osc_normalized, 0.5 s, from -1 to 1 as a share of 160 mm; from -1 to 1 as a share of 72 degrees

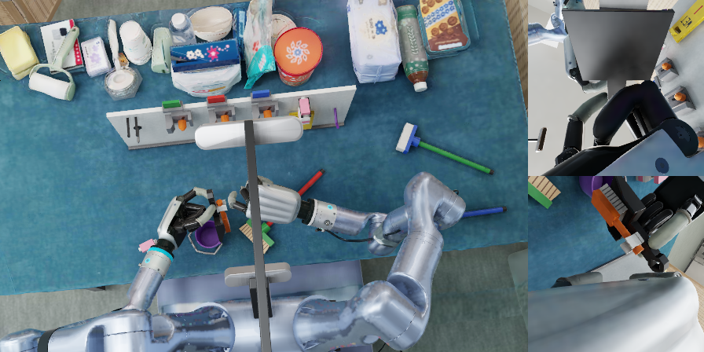R 288 22 192, 34 62 -70, -10 77 63, 30, tips -9 92 119, -23 123 145, -32 79 99, -43 85 79, -59 88 69. L 277 88 179, 38 -81 44, 85 12 -51, 19, tips 13 95 116, 34 119 142, 27 81 76, 46 85 70, 60 86 57. Camera -5 -4 1591, 23 -2 -97, -8 -100 0

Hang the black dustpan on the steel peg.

[-0.156, -0.002, 0.089, 0.023, -0.402, 0.235, 0.25, -0.001, -0.004, 0.007, 0.000, 0.007, 0.001, 0.000, 0.000, 0.000, 0.000, 0.000, 0.000, 0.000, 0.000, 0.000, 0.029, -0.177, 0.156, -0.020, -0.053, -0.503, 1.00, 0.000, 0.000, 0.000, 0.000, 0.000, 0.000, 0.000, 0.000, 0.000, 0.000, 0.000, 0.000, 0.000, 0.000, 0.000]
